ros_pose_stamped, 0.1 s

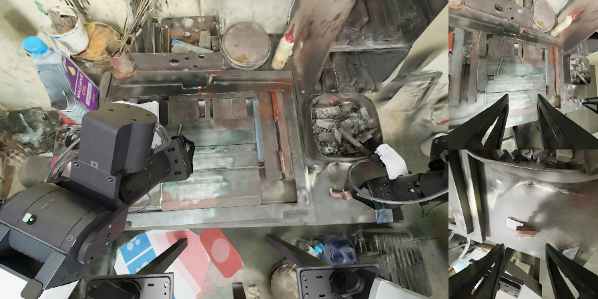R 218 -345 45, 1 25 -97, 19 -95 -25, 64. L 307 107 201, 51 -29 -81, 1 -94 34, 45. Camera 194 29 605, 26 -2 -97, -4 -100 1
right_pose: {position: {x: 0.2177, y: -0.3453, z: 0.0448}, orientation: {x: -0.987, y: -0.093, z: -0.017, w: 0.127}}
right_gripper: {position: 0.0640}
left_pose: {position: {x: 0.3075, y: 0.1072, z: 0.2005}, orientation: {x: 0.950, y: 0.052, z: 0.259, w: 0.166}}
left_gripper: {position: 0.0453}

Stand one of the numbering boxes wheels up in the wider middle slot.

right_pose: {position: {x: 0.2179, y: -0.3433, z: 0.0348}, orientation: {x: -0.988, y: -0.089, z: -0.013, w: 0.123}}
right_gripper: {position: 0.0649}
left_pose: {position: {x: 0.3076, y: 0.1075, z: 0.2005}, orientation: {x: 0.950, y: 0.052, z: 0.259, w: 0.166}}
left_gripper: {position: 0.0442}
